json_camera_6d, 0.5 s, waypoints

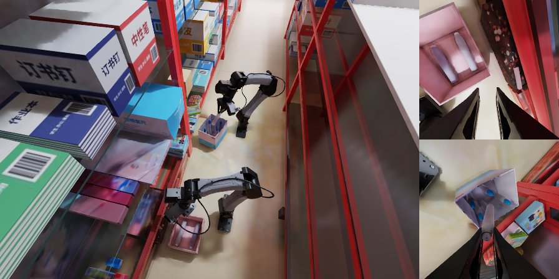R 69 -178 1243, -36 65 67, -75 23 -62, 20. L -141 349 966, -28 61 74, -77 -60 21, 30. Camera 1130, 0 -59 -80
{"right": {"position": [0.069, -0.178, 1.243], "rotation": [0.555, 0.726, -0.405, -0.752, 0.230, -0.618], "gripper": 0.020}, "left": {"position": [-0.141, 0.349, 0.966], "rotation": [-0.573, 0.515, -0.638, -0.772, -0.602, 0.207], "gripper": 0.030}}

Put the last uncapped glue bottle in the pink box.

{"right": {"position": [0.074, -0.199, 1.193], "rotation": [0.554, 0.728, -0.403, -0.747, 0.222, -0.626], "gripper": 0.014}, "left": {"position": [-0.133, 0.295, 0.968], "rotation": [-0.731, 0.315, -0.606, -0.586, -0.745, 0.319], "gripper": 0.029}}
